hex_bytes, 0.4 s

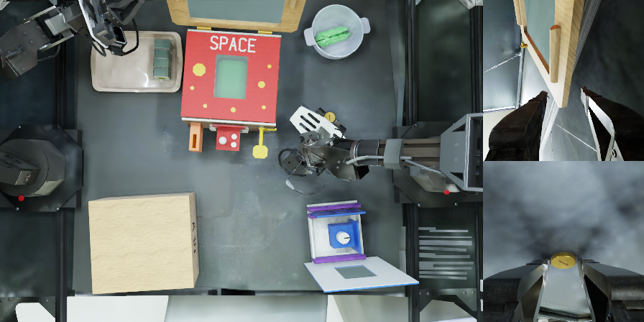R 230 871 126, 34 84 41, -76 0 65, 27. L -161 606 327, 92 -16 37, -32 28 91, 35. Camera 886, 2 100 3, 100 -2 0

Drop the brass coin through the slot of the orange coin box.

7F77F7803800800800BE480080080080080080073B
